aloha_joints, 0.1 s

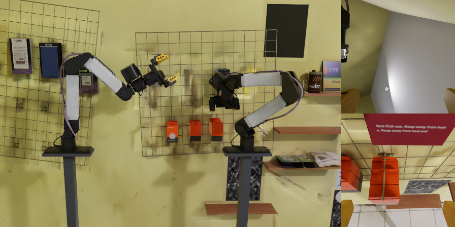R joints 51 39 34 -48 41 37, 201 -326 353, 79 -7 -61, -3 -100 6, 91. L joints -79 93 50 72 5 -113, 70 -57 571, 7 -87 49, 30 49 82, 86. Camera -1370 -4 667, 98 -4 -21, -3 -100 1
[-1.385, 1.623, 0.874, 1.263, 0.086, -1.972, 0.91, 0.883, 0.687, 0.587, -0.839, 0.720, 0.647, 0.96]

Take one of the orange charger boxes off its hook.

[-1.385, 1.623, 0.874, 1.263, 0.086, -1.972, 0.92, 0.967, 0.709, 0.480, -0.815, 0.761, 0.804, 0.97]
